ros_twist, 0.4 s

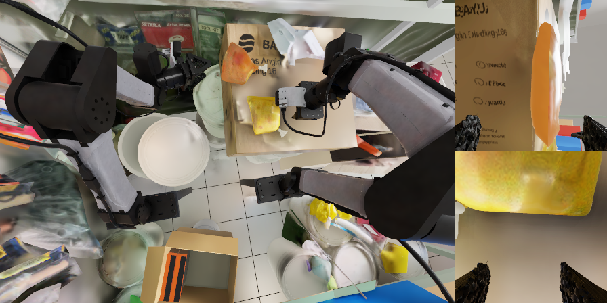R 242 -291 60, 12 2 -99, 98 -14 11, 53. L 426 -17 39, 33 -91 -24, -11 -29 95, 76. Camera 57 1 564, 15 -10 -98, -15 -99 7

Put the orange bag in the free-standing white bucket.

right_twist: {linear: {x: -0.002, y: 0.002, z: -0.004}, angular: {x: 0.01, y: 0.02, z: 0.00}}
right_gripper: {position: 0.052}
left_twist: {linear: {x: 0.002, y: 0.001, z: 0.002}, angular: {x: 0.00, y: 0.00, z: 0.00}}
left_gripper: {position: 0.076}
